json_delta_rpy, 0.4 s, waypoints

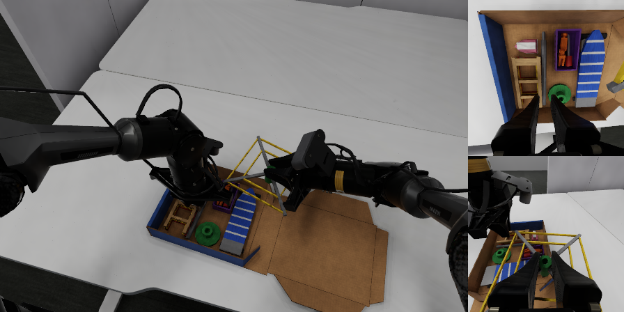R 384 -43 138, 20 87 -44, 98 -22 1, 19. L 301 99 82, 3 0 -100, -11 -99 -1, 18. Camera 5 -61 689, 57 15 -81, 25 -97 0

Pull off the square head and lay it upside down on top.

{"right": {"position": {"x": -70.8, "y": 93.3, "z": -39.8}, "rotation": {"roll": 0.6, "pitch": 0.1, "yaw": 13.9}, "grip": 0.06}, "left": {"position": {"x": 18.5, "y": 144.5, "z": 51.8}, "rotation": {"roll": -2.6, "pitch": -23.7, "yaw": 4.3}, "grip": 0.17}}
